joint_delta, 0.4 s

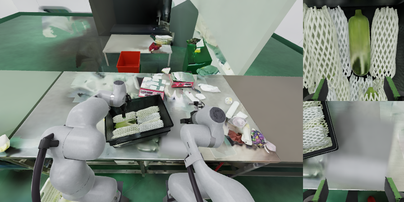R joints -2 -62 -8 -161 -3 126 -6, 352 -310 389, 46 2 -89, 1 -100 -1, 88. L joints -5 5 -4 -121 4 123 -115, 541 184 231, -3 6 -100, 97 26 -1, 87. Camera -89 -26 1099, 67 -3 -74, -3 -100 2

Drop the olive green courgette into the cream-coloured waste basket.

L500523500536526488492499
